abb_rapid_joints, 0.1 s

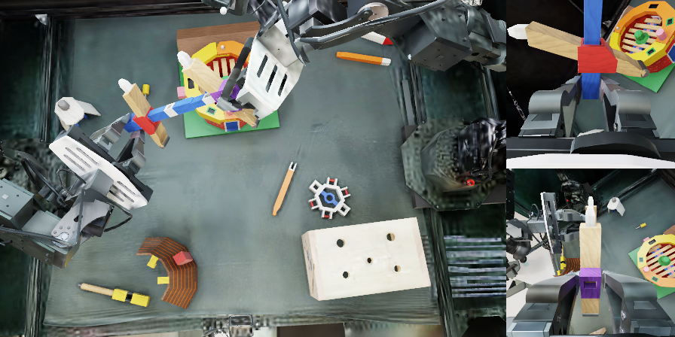R joints -8 -2 -23 9 74 23, 20 -6 413, -7 65 -76, 86 -35 -37, 22. L joints -31 -7 19 58 99 120, 28 149 295, 86 -20 -48, -50 -54 -67, 18. Camera -191 -26 901, 23 -2 -97, -5 -100 0
T_ROB_R: MoveAbsJ [-8.0,-2.3,-22.7,9.2,74.0,22.7], vmax, fine, tool0;
T_ROB_R: g_MoveTo 21.7;
T_ROB_L: MoveAbsJ [-30.8,-6.8,19.0,57.6,99.2,120.5], vmax, fine, tool0;
T_ROB_L: g_MoveTo 17.6;

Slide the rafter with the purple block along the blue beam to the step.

T_ROB_R: MoveAbsJ [-7.8,-1.5,-22.1,9.2,73.2,22.6], vmax, fine, tool0;
T_ROB_R: g_MoveTo 0.0;
T_ROB_L: MoveAbsJ [-30.8,-6.9,19.0,57.7,99.2,120.4], vmax, fine, tool0;
T_ROB_L: g_MoveTo 0.0;
